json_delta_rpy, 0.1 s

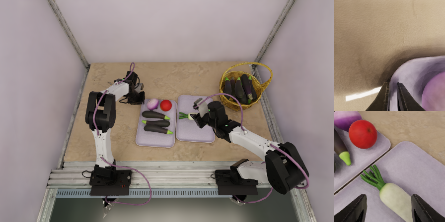R 304 -120 122, 65 47 -60, 63 -78 8, 49. L 434 181 19, 17 -29 -94, -8 -96 28, 11. Camera -158 18 954, 49 1 -87, 0 -100 -1

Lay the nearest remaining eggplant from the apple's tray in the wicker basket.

{"right": {"position": {"x": -11.4, "y": 24.0, "z": -2.0}, "rotation": {"roll": -0.2, "pitch": -1.6, "yaw": 6.1}, "grip": 0.53}, "left": {"grip": 0.00}}
